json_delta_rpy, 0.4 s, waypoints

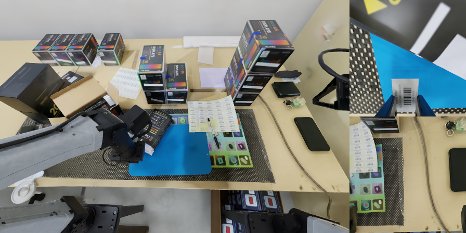R 274 -358 297, 44 1 -90, -1 -100 -1, 98. L 188 178 43, -5 0 -100, 2 -100 0, 20. Camera 61 11 560, 52 4 -85, 4 -100 -2

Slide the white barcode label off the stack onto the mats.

{"right": {"position": {"x": 0.0, "y": 0.1, "z": 0.0}}, "left": {"position": {"x": 4.6, "y": 1.5, "z": -6.6}, "rotation": {"roll": 0.2, "pitch": -2.5, "yaw": 3.1}, "grip": 0.18}}
